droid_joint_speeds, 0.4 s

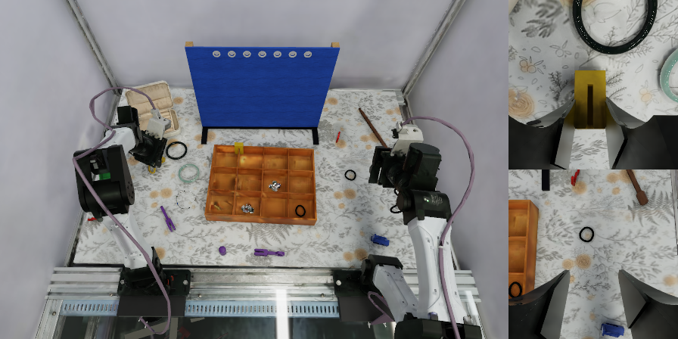R joints -7 47 49 -37 -5 -3, 263 -325 221, 82 -2 -57, -3 -100 -1, 55. L joints 12 111 72 -31 18 35, 397 360 33, 38 -21 -90, -45 -89 2, 29. Camera -176 25 981, 50 0 -87, 0 -100 0

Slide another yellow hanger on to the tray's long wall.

[0.08, 0.28, 0.00, 0.41, -0.26, -0.16, 0.41, -0.20, 0.01, 0.28, -0.29, 0.16, -0.08, 0.81]
